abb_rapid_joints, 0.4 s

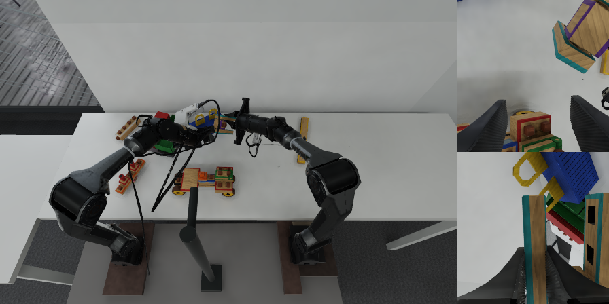R joints 21 98 -64 85 24 32, 413 -41 210, 58 67 -45, -73 18 -66, 15. L joints -30 87 -71 -24 44 -28, 315 41 200, 36 -50 -79, 2 -84 55, 51. Camera -175 -37 889, 54 0 -84, 0 -100 0
T_ROB_R: MoveAbsJ [21.3,97.6,-64.1,85.4,24.1,32.4], vmax, fine, tool0;
T_ROB_R: g_MoveTo 15.1;
T_ROB_L: MoveAbsJ [-29.6,86.9,-70.6,-23.8,43.6,-27.7], vmax, fine, tool0;
T_ROB_L: g_MoveTo 50.8;

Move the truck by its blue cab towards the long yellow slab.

T_ROB_R: g_MoveTo 0.0;
T_ROB_L: MoveAbsJ [-25.7,86.4,-67.2,-31.0,49.9,-38.9], vmax, fine, tool0;
T_ROB_L: g_MoveTo 51.1;
